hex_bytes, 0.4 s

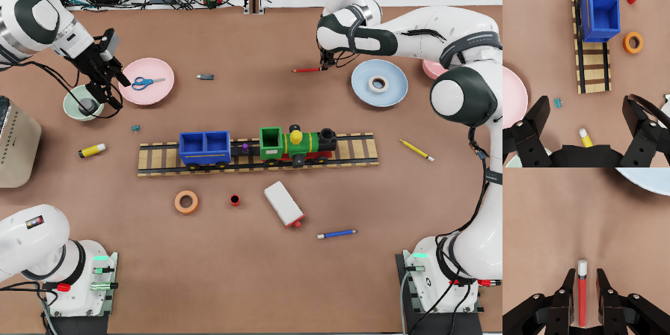R 254 995 786, 1 100 -2, 8 -2 -100, 26. L -361 790 518, 37 89 -25, -2 -26 -97, 87. Camera 1035, -1 93 36, 100 1 0

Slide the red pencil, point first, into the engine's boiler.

7FD7FB89C800800800B4B800800800800800800015
